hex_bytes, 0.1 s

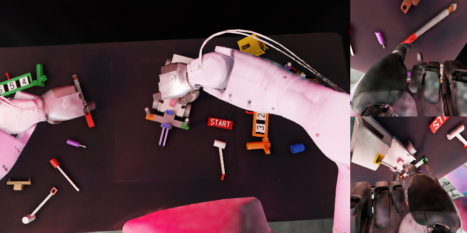R -8 852 233, -5 100 4, 95 6 -29, 26, tips -51 -71 199, -47 -105 198, -28 -75 101, -8 -76 93, 11 -84 84. L -275 872 208, -1 96 27, 85 -13 51, 28, tips -48 77 195, -46 113 194, -28 79 97, -7 80 91, 12 87 82. Camera 946, 0 98 20, 100 0 0

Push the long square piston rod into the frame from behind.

800800800800800800B3B80080080080080080080080080080080080080080080082380081C81D82783DB05800800800800800800800800800800800800800800800
